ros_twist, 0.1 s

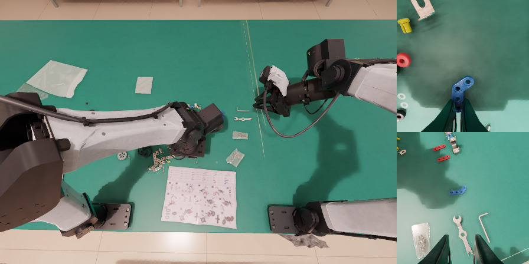R 341 -186 125, 22 66 -72, 94 -34 -2, 22. L 203 36 13, 0 1 -100, -9 -100 -1, 8. Camera 52 -3 556, 39 2 -92, 2 -100 -1

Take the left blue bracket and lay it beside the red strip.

right_twist: {linear: {x: -0.010, y: 0.044, z: 0.052}, angular: {x: 0.19, y: -0.13, z: 0.04}}
right_gripper: {position: 0.023}
left_twist: {linear: {x: 0.018, y: -0.017, z: 0.088}, angular: {x: -0.24, y: -0.14, z: 0.02}}
left_gripper: {position: 0.005}
